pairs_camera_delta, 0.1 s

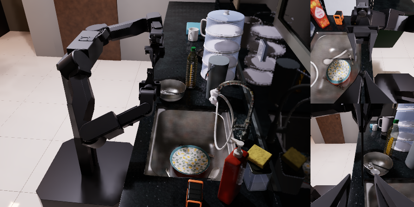R -17 -101 1385, 10 -41 91, 99 7 -8, 39. L -10 -196 1405, -9 93 -37, -99 -7 9, 3. Camera 932, 0 -83 -56

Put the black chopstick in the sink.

R: position x=+0 y=+0 z=+0 grip=+1 | L: position x=-2 y=-4 z=+0 rotation rx=-0.4 ry=+0.1 rz=+0.1 grip=-3
